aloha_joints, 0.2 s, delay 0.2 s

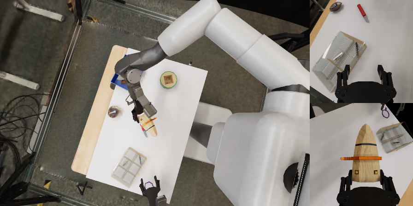R joints 82 30 -113 -71 31 -33 52, 382 -21 157, -31 64 -70, 64 68 34, 59. L joints -22 92 82 -102 -21 -31 -6, 275 291 100, 45 -65 -61, -89 -28 -35, 67. Camera 325 -62 927, 2 -6 -100, -97 -25 -1
[-0.385, 1.601, 1.437, -1.781, -0.367, -0.545, -0.105, 0.93, 1.427, 0.520, -1.970, -1.239, 0.533, -0.581, 0.907, 0.81]

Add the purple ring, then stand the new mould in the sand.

[-0.366, 1.637, 1.451, -1.725, -0.668, -0.489, -0.274, 0.94, 1.427, 0.520, -1.970, -1.239, 0.533, -0.581, 0.907, 0.25]
